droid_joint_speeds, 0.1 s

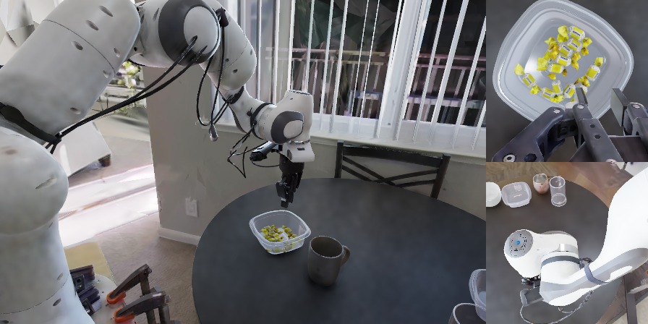R joints 19 49 -7 -90 9 137 76, 672 155 128, -3 0 -100, 93 38 -2, 31. Camera 55 -484 660, 52 75 -42, 83 -56 2

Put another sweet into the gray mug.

[-0.03, 0.00, -0.02, 0.01, 0.00, -0.01, 0.01, 0.66]
